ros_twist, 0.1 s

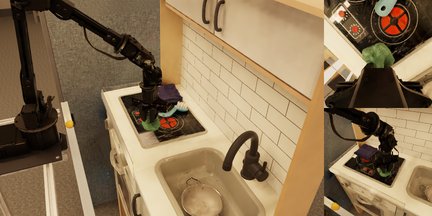R 269 -45 137, -2 1 -100, 78 -62 -3, 16. Camera 90 -654 592, 28 78 -56, 94 -34 0

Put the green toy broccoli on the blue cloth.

twist: {linear: {x: -0.004, y: 0.001, z: -0.003}, angular: {x: 0.00, y: 0.00, z: 0.00}}
gripper: {position: 0.000}
